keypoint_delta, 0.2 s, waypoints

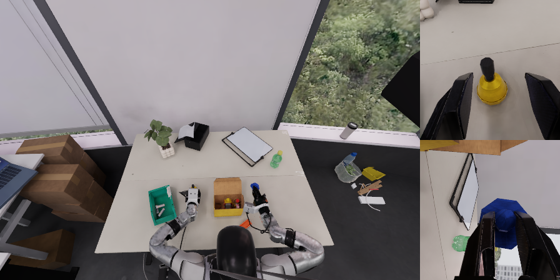R 220 859 401, -22 10 97, -2 -99 10, 17. L -99 959 441, 1 41 91, 99 9 -5, 47. Camera 1039, -1 76 65, 100 1 0

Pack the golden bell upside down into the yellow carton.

R501495496477433499476467486 L503530492481463520471474500
